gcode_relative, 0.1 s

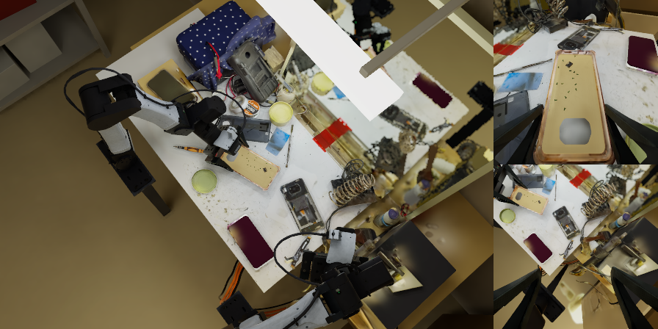R 250 -289 258, 33 36 -87, 71 -70 -2, 97. L 276 103 41, 29 -76 -58, -94 -34 -1, 87. Camera 22 -255 1338, 19 24 -95, 79 -62 0

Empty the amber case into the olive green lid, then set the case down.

T1 G91 G1 X0.0 Y0.0 Z0.0 A0.0 B0.0 C0.0 S98.2
T2 G91 G1 X-12.4 Y-1.3 Z1.4 A0.6 B1.7 C3.5 S80.2
